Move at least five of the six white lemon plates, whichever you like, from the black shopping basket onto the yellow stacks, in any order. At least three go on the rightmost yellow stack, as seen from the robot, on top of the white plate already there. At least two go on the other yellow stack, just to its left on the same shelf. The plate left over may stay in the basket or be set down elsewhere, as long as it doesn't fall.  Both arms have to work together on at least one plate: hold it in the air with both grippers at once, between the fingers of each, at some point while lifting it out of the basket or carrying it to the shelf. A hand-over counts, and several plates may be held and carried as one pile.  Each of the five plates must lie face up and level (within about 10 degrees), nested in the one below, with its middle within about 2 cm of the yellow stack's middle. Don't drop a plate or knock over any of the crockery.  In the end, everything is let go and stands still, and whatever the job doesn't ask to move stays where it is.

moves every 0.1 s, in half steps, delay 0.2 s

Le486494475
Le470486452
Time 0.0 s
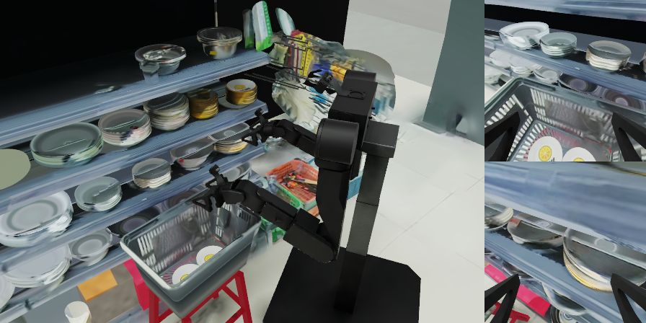C534 R500727647413536534537499593099e613738614 L459725539413533535538502593099e562738483

R502504499 L500498506e457478435
L500496504e454474439
L500496506e454474443
L499492509e449470447
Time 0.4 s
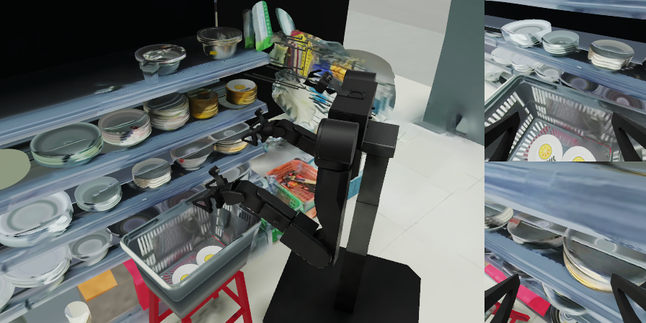C534 R500727647413536534537499593099e613738614 L459726538412534533536501593099e557735476

L499488507e439464445
L499492503e435458440
Le434454442
Le433450445
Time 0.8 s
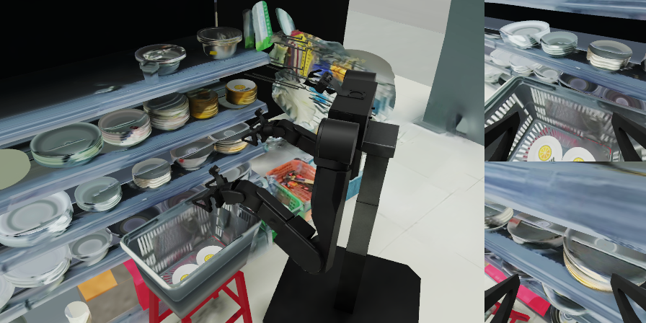C534 R500727647413536534537499593099e613738614 L458725539412533535537501593099e549731467

L503504497e430448448
L502506495e429444453
L502506495e427442458
L501506491e427438462
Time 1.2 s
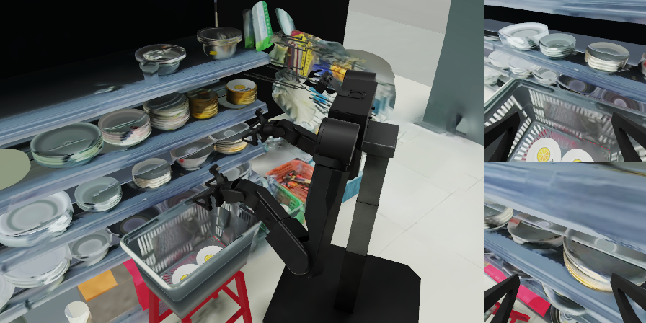C534 R500727647413536534537499593099e613738614 L458724540413533536538501592099e539724460

L501506493e425436468
L500506489e427434473
L501506491e426434478
L499506487e426430482
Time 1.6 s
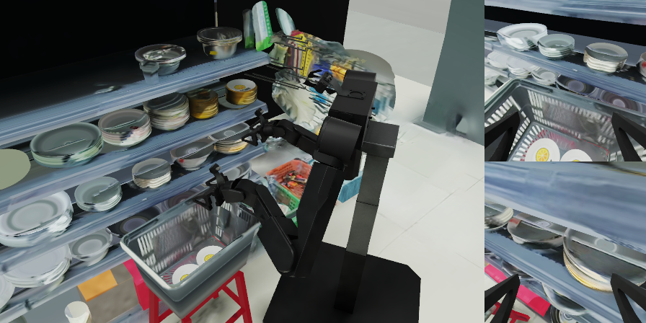C534 R500727647413536534537499593099e613738614 L459724540413532537539501592099e528715455

L500506489e426428488
L499504486e428428492
L499506487
L499506486
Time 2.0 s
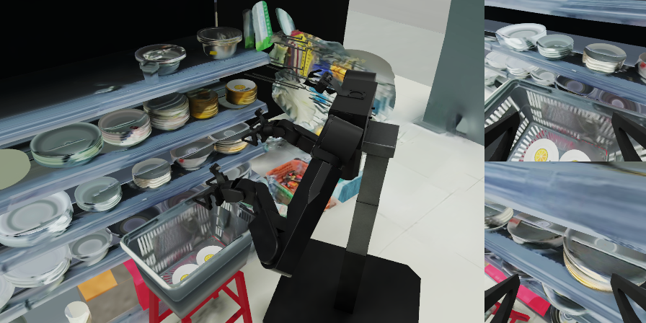C534 R500727647413536534537499593099e613738614 L459724541413532537539500592099e517706453

L500510485
L500506489
L497502493
hold
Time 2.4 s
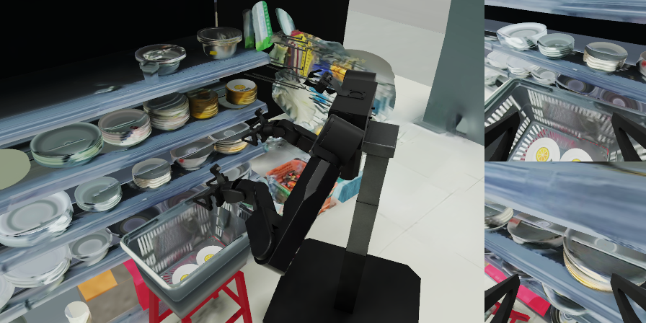C534 R500727647413536534537499593099e613738614 L459725540413533536539501592099e513702452

hold
hold
hold
hold
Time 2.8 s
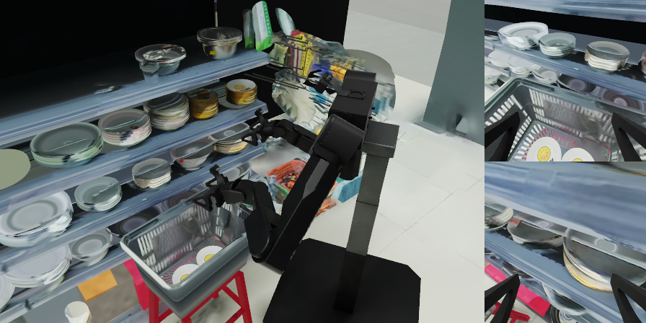C534 R500727647413536534537499593099e613738614 L459725539413533536538502592099e512701452

hold
hold
R500498496504496500460 L499516496494504496461
R498496490508492499460 L495534493487510494461
R500498483513488499466 L488556481477514492475
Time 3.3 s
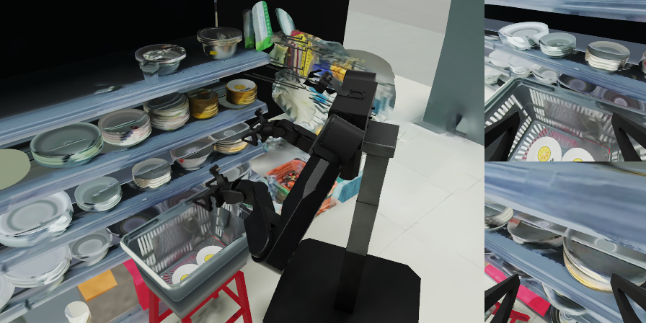C534 R500727646413536534536499593092e613738615 L459725539413534536539502592092e512700452

R501494476519484499486 L480574471471514488495
R504494466523478497500 L478580466470514488500
R502488461527474498500 L477578468470514488500
R503488460530472499500 L479582470469514487500
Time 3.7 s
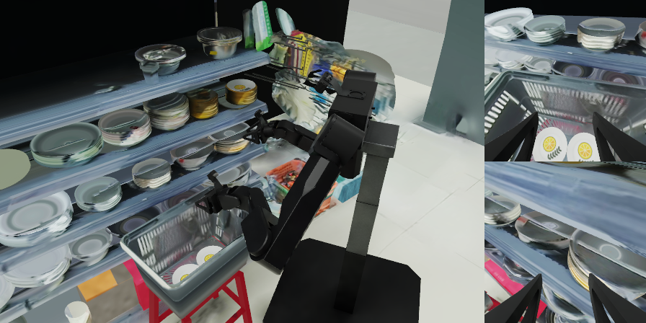C534 R499726643410533529528491596050e615737618 L459735539421544542551510585058e510695449

R502486456528472500500 L479580470470514488500
R504488455530472499500 L478580466468514489500
R502484452530470501500 L480582465468516489500
R503486454530472499500 L477578464468516491500
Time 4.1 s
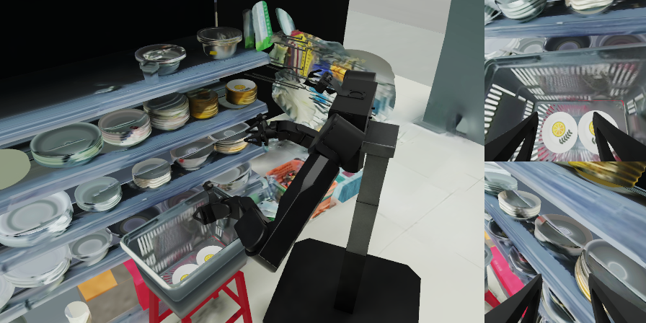C534 R499723635406529518509471595050e618734626 L457749536432560543565520574058e508691449

R500482452530472499500 L477578464468514489500
R497476449530470501500 L478580468468516489500
R496470452531470503500 L480578476470518490500
R492464454530472505500 L483580479470516488500
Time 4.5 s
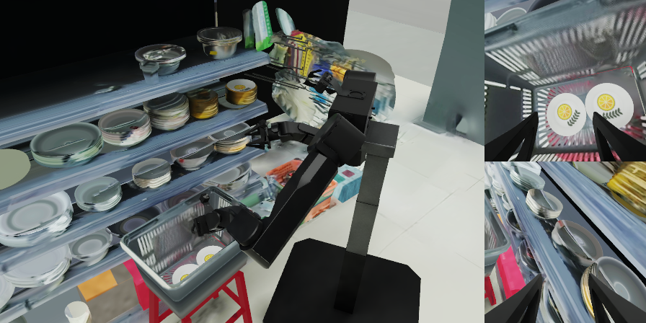C534 R500723625404529504489453588050e620731634 L456764530444574538576528558058e504689451

R493464451530472505500 L490580491469518487500
R494466447530470505500 L494578496469520487500
R494464448530470505500 L493574492470520488500
R496464446530470505500 L494574490470520488500
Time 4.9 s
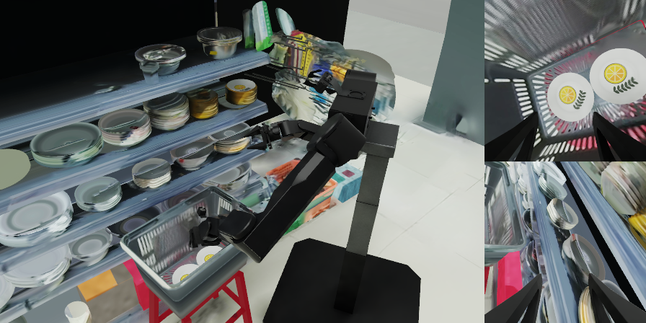C534 R500719615405529490473437573050e616728642 L455778525457586528587531540058e499688457

R495464444532470504500 L496574489470520488500
R497464443532470504500 L497570493470520488500
R497460443530472505500 L498570494470520488500
R497462443530472505500 L496560495472518490500
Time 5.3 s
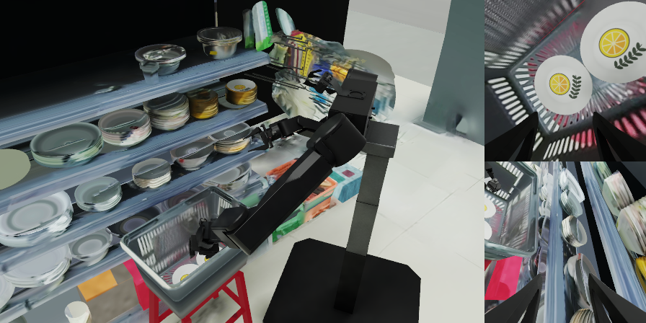C534 R500715603409533476459424551050e608724649 L455792522469594515594528519058e495691467

R496464441528470506500 L494552496475514493500
R496466446528470506500 L493544494478512494500
R496468448530470505500 L496544495480512493500
R494470448528472506500 L496534500483510496500
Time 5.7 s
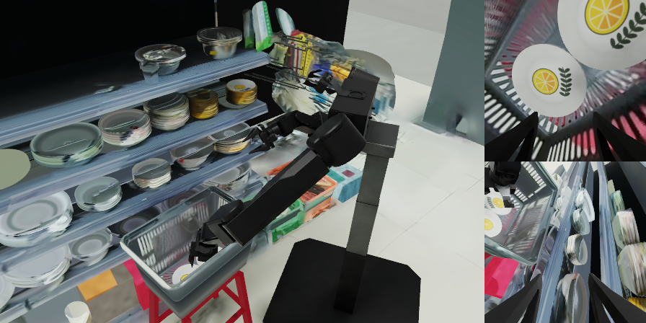C534 R500711592415539465452416525050e596720654 L456802520479598502598521502058e492694478

R494470447526470505500 L493526505488508498500
R496476446525470503500 L496520506490508497500
R491478456523474504500 L496518506491506499500
R493484471514482503500 L497514510494504500500
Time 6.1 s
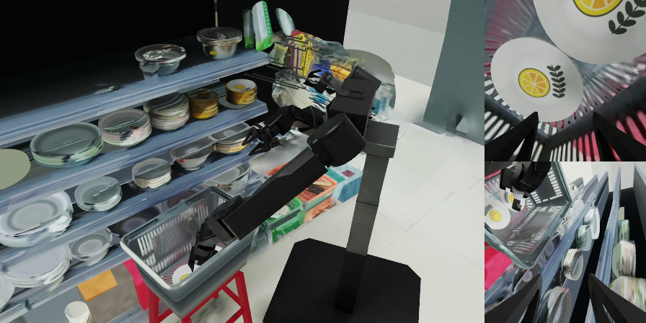C534 R500708584422547459450414497050e582714657 L457808518483598493598517493058e491697487

R493490477512484502500 L500508511
R494498481515482500500 L500504511
R488492481516484502500 L501504513
R487490490510492503500 L501504513
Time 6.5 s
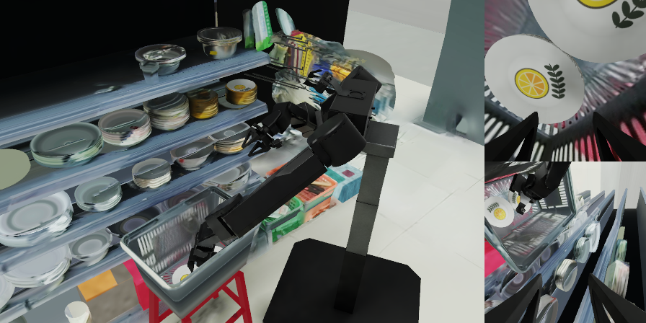C534 R500707578428551454452414480050e572710657 L456810518483598490598516492058e491698490

R489496489512492502500 L501504513
R490502487517486500500 L502504510
R486494486513488501500 L500502506
R483492494512490504500
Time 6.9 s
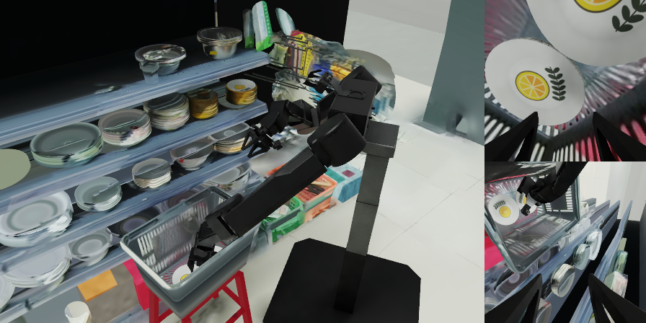C534 R500707576432556452454417468050e567706658 L456810519483598490598516491058e491698490

R489502494513486501500
R488500498512492502500
R486496503506500504500
R492498501
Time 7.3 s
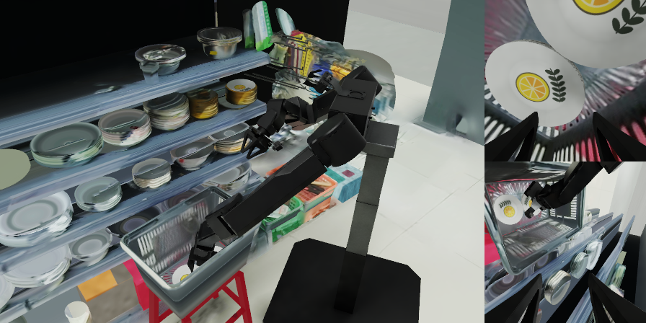C534 R498707573437559450458420458050e561702658 L456810519483598490598516491058e491698491

R496500500
R496498500
R496498500e493488505
R496498500e493488505
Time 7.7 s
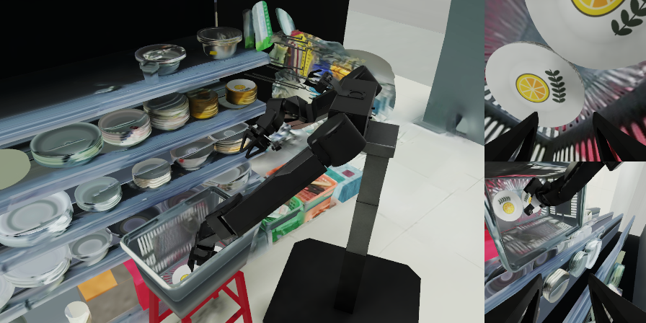C534 R498707574436559451458420457050e560700658 L456810519483598490598516491058e491698491

R497498503
hold
hold
hold
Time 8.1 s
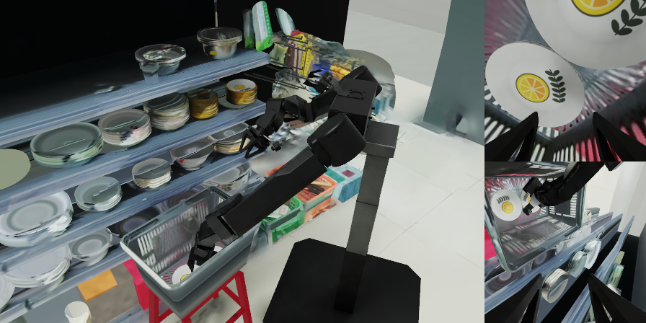C534 R497707573436559452459420457050e559700659 L456810519483598490598516491058e491698492

L498512505501500497500
L496526512
L492534507
L499540498
L501536482
L509536475
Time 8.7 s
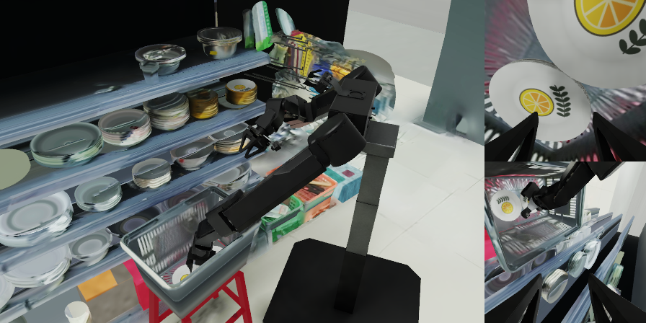C534 R497706573436559451459420457050e559699659 L454814524483598493598516490058e491701499

L504528479494498502500
L496518484491498506500
L491514488491498510500
L480508493492498518500
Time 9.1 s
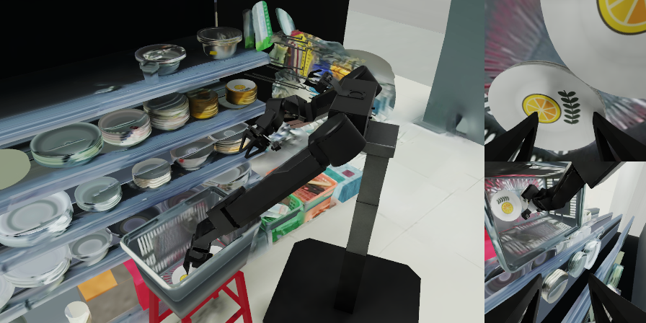C534 R497706573436559451459420457050e559699659 L450816523480598491598519490058e493703506

L483508494493496520500
L493510492494496517500
L509516494495498509500
L516516496497500503500
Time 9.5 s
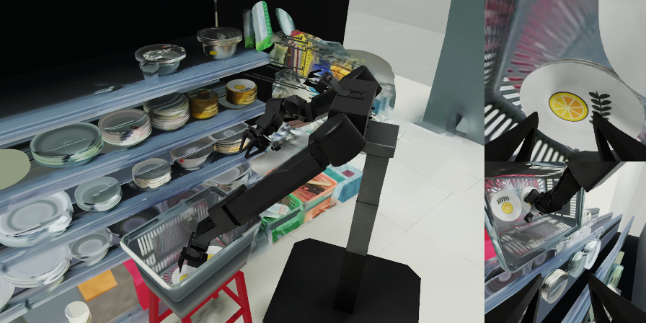C534 R497706573436559451459420457050e559699659 L442815523466593486594533491058e494704510

L509514496497500508500
L519516493
L535522495
L542524496500500494500
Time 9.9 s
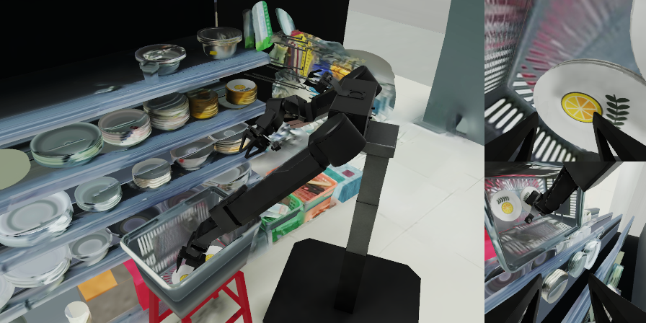C534 R497706573436559451459420457050e559699659 L439814523458589483591541491058e495705511

L538522491500500494500
L529522491
L522524485
L521522483
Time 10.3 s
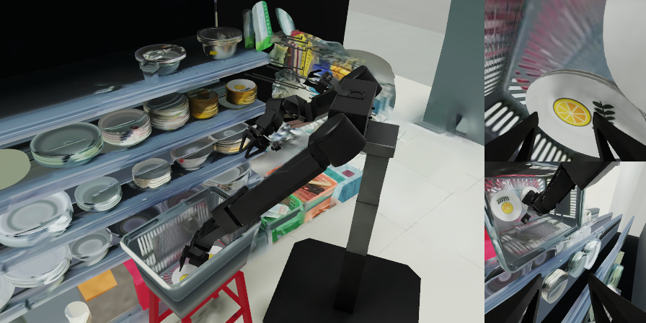C534 R497706573436559451459420457050e559699659 L443816525459590484591540490058e495706510

L518518480
L520516492
L520516492
L520516492
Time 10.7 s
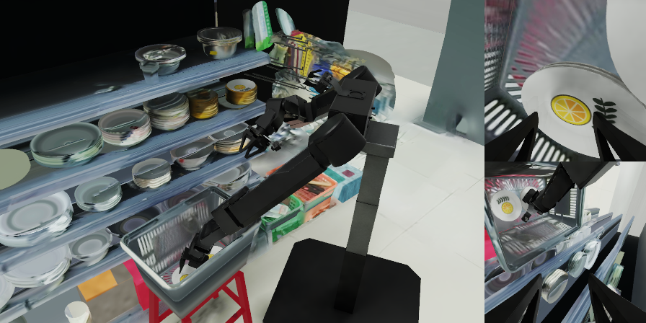C534 R497706573436559451459420457050e559699659 L442816523459590483591540491058e496706510

L520516492
L517512493
L515512494
L515512494
L515512494
L515510494
L515510494
L513510495
L513510495
L515510494
L515510494
L513510495
L513510495
L513510495
L517498495
L521486494
L528468500507504491500
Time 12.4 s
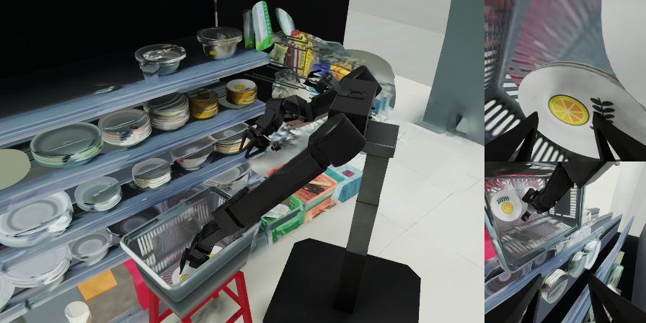C534 R497706573436559451459420457050e559699659 L443817523459589482591540491058e496706509

L518446491506502489500
L516438496510502481500
L516438513516504474500
L507460517515504479500
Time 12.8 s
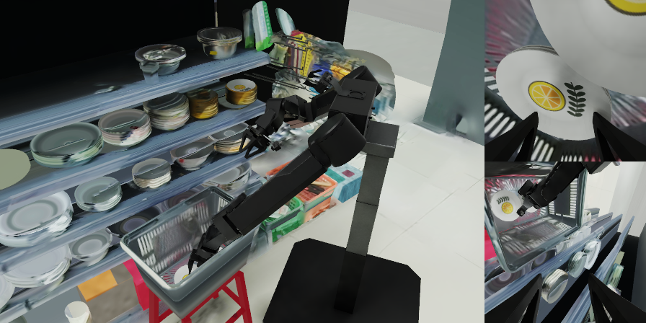C534 R497706573436559451459420457050e559699659 L454815520468593482595530489058e494704498

L503486503512502482500
L490508496505498491500
L470514488
L471506497498498505500
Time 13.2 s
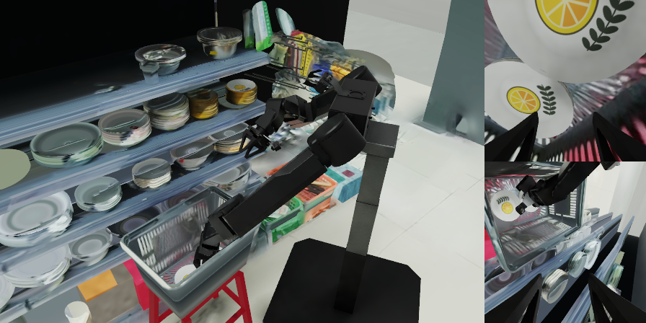C534 R497706573436559451459420457050e559699659 L461812521486599491598513488058e491700492

L488512507
L490514502
L485514495
L486506497
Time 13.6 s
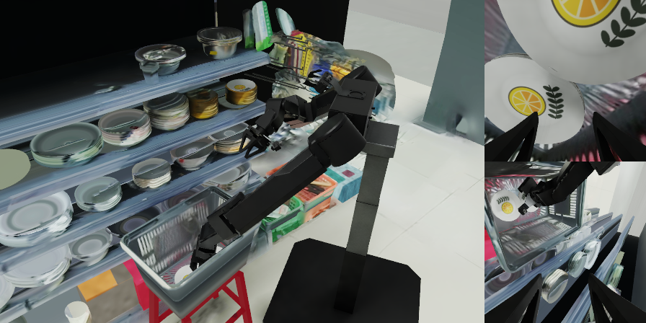C534 R497706573436559451459420457050e559699659 L459816521485599492599514490058e492701496

L482502499
L485504500
L485502500
L487504501
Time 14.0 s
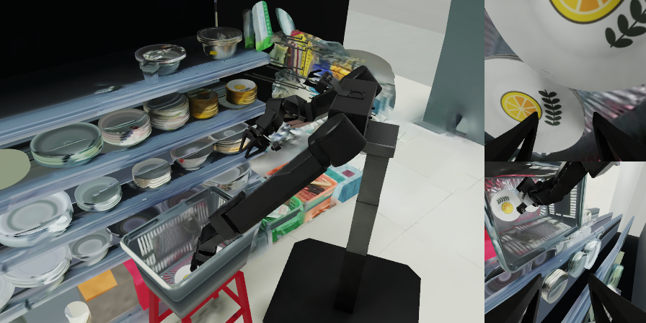C534 R497706573436559451459420457050e559699659 L458818520485599491599514490058e493704500

L486506501
L486500501
L487496499
L489494500
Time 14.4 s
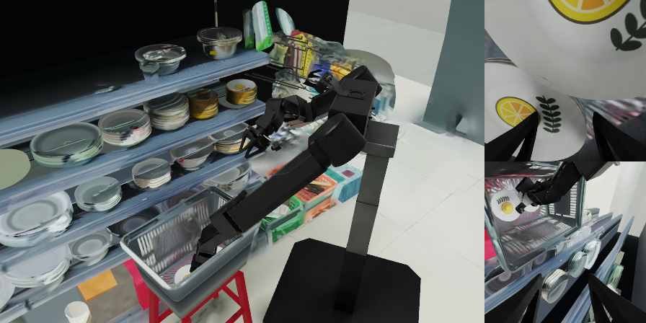C534 R497706573436559451459420457050e559699659 L458821520485599491599514490058e495705504

L488494498
L489494500
L489494500
L489494500
L490494502
L490494502
L490494502
L494496502
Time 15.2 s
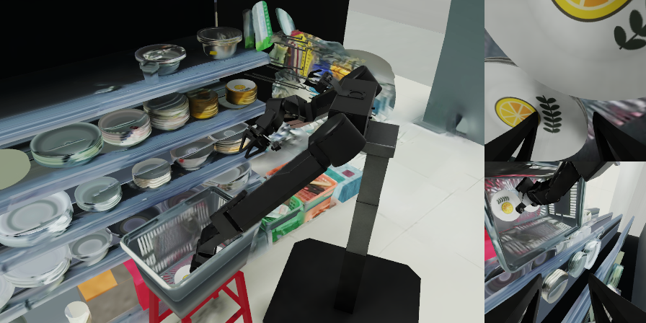C534 R497706573436559451459420457050e559699659 L458821520485598490598514490058e495705504

L497498503
L497498503
L497498503
L497498503
L497498503
L497498503
L497498503
L497498503
L497498503
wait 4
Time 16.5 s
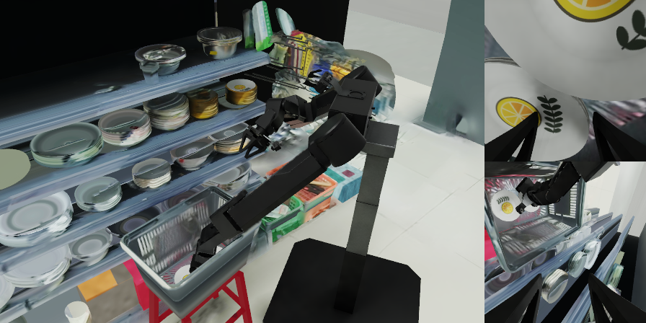C534 R497706573436559451459420457050e559699659 L457821520485598490598514490058e495705505

hold
L494494500501498502500
L488488503500498504500
L476486505497498510500
L472488511497498510500
L463490504495498515500
L455490505494496522500
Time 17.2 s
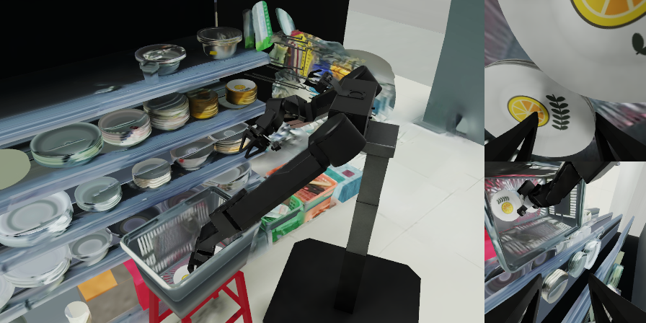C534 R497706573436559451459420457050e559699659 L454819521481598489598518490058e494705505

L461492505496496521500
L468494502495498519500
L483498496496498510500
L492502497497498508500
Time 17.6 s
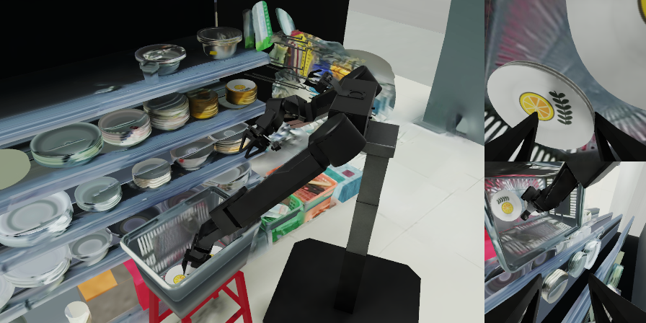C534 R497706573436559451459420457050e559699659 L446817523467593486594532491058e495705509

L490502497497498510500
L505506496498498505500
L519512493
L527514491
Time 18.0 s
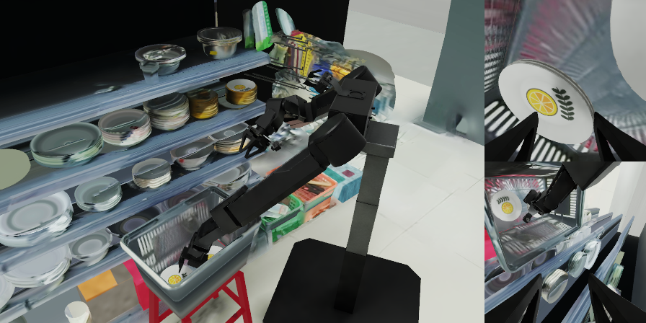C534 R497706573436559451459420457050e559699659 L442815523460590484592539492058e495705510

L530516494
L528520489
L520524475
L519524473
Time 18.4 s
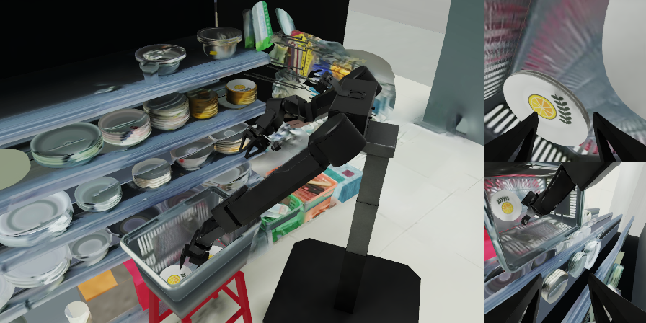C534 R497706573436559451459420457050e559699659 L442815527459590485591540491058e495706511

L518520469495498498500
L523518487
L525518492
L524518490
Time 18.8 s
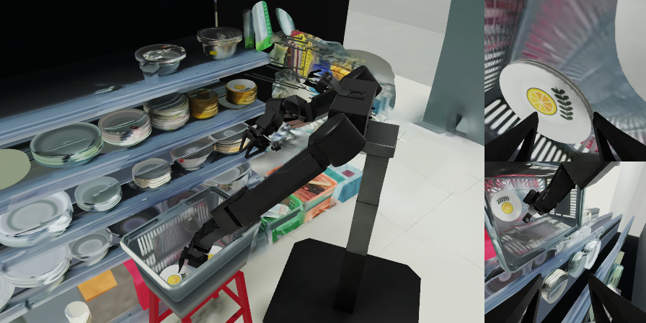C534 R497706573436559451459420457050e559699659 L441816523458589483591541492058e496706510

L524518490
L520514492
L511508496
hold
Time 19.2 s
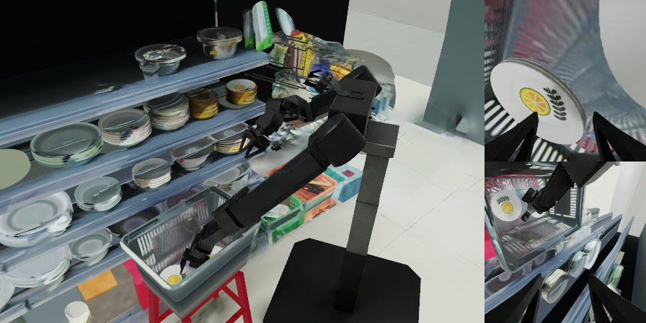C534 R497706573436559451459420457050e559699659 L444817523459590483591540491058e496707510

hold
L499500496
hold
L499508492500498500460
L499516487500498500460
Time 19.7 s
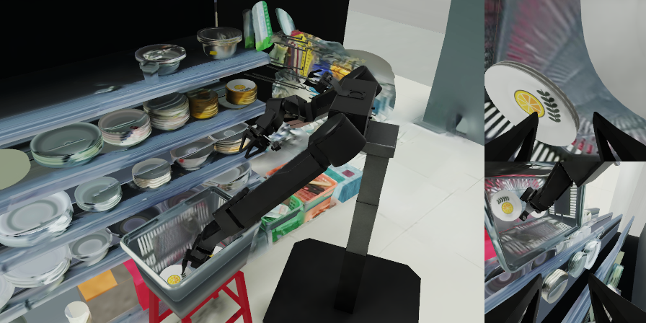C534 R497706573436559451459420457050e559699659 L445818523460590483592539491058e497707510

L499514486496498501460
L501506497496500501475
L500492504500500500487
L500482506500500500488
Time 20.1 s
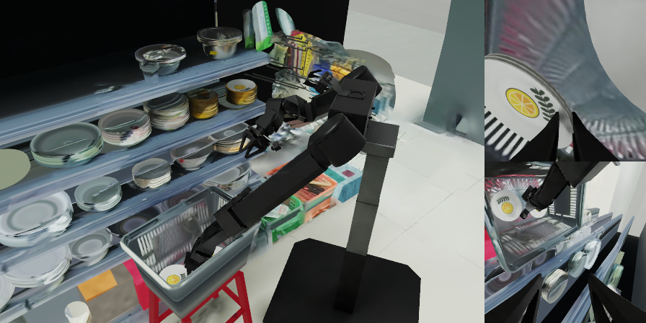C534 R497706573436559451459420457050e559699659 L444820521460590483591540491013e498709512

L499466513504502499488
L492452512
L483430516506502500490
L480414521507502501490
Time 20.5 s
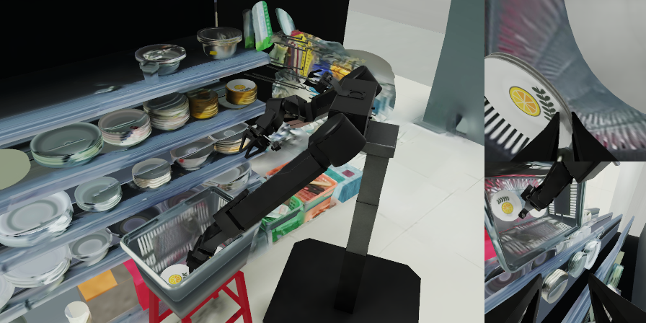C534 R497706573436559451459420457050e559699659 L446817521460589481591539489012e496706506

L482398525510504503491
L485386527510506504493
L489372532511510506494
L492362533512514508494
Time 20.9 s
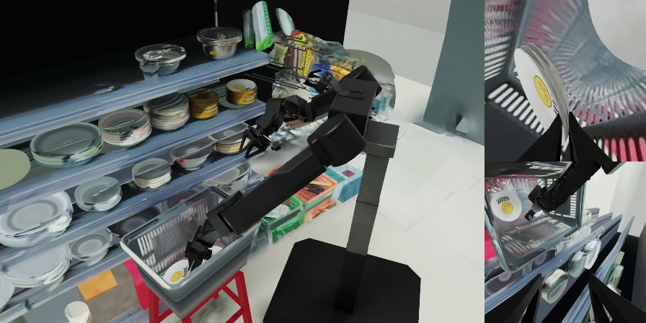C534 R497706573436559451459420457050e559699659 L446804521460590481591538487006e490697492

L505360539515520511494
L516362539516528513494
L530372542517532515494
L534378542517536517494
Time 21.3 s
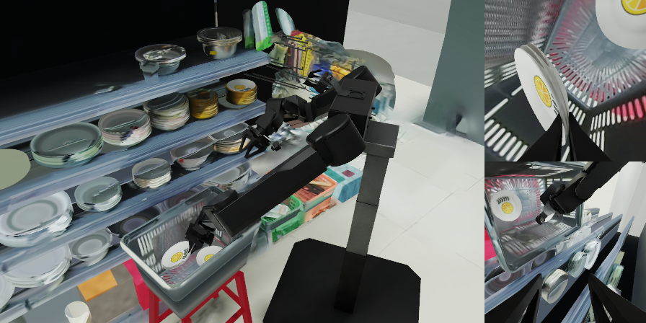C534 R497706573436559451459420457050e559699659 L448781524454588490588544480006e487683477

L540390540517536515494
L540396536515536516494
L536398535516536517494
L537400535516536517494
